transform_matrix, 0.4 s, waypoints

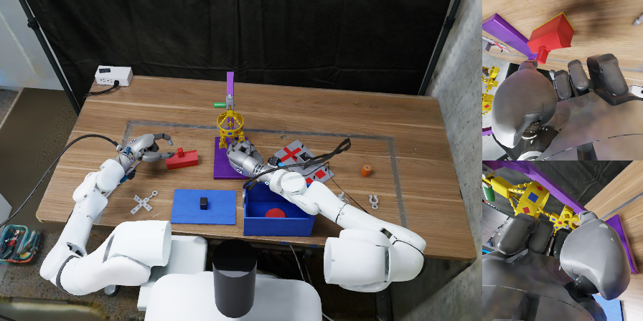R 564 56 157, 96 12 -25, 11 -99 -4, 25, tips 11 -142 238, 15 -180 241, 17 -136 140, 37 -141 133, 51 -143 120. L 554 306 100, 27 -72 -64, 94 33 4, 33, tips -38 142 238, -36 183 239, -8 145 143, 13 145 141, 30 153 122. Camera -339 -14 1292, 59 5 -81, 9 -100 1
right matrix: 0.250 0.109 0.962 0.564 -0.013 -0.993 0.116 0.056 0.968 -0.042 -0.247 0.157; gripper: 0.025; thumb: 0.011 -0.142 0.238; index: 0.015 -0.180 0.241; middle: 0.017 -0.136 0.140; ring: 0.037 -0.141 0.133; little: 0.051 -0.143 0.120
left matrix: -0.184 0.945 0.271 0.554 0.618 0.326 -0.715 0.306 -0.764 0.036 -0.644 0.100; gripper: 0.033; thumb: -0.038 0.142 0.238; index: -0.036 0.183 0.239; middle: -0.008 0.145 0.143; ring: 0.013 0.145 0.141; little: 0.030 0.153 0.122

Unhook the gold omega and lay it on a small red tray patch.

right matrix: 0.253 0.110 0.961 0.550 -0.020 -0.993 0.119 0.056 0.967 -0.049 -0.249 0.163; gripper: 0.000
left gripper: 0.035
